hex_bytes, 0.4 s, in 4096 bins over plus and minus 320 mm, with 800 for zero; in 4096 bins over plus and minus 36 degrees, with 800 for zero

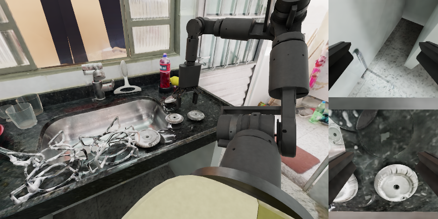R 108 391 661, -1 100 2, 93 0 37, 75. L -680 788 -109, -63 67 38, 53 1 85, 78. Base. Head -57 32. Camera 435, 0 53 85, 100 0 0

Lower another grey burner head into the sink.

7C58868217F87B386C0018008008008008008000008008007E6800800
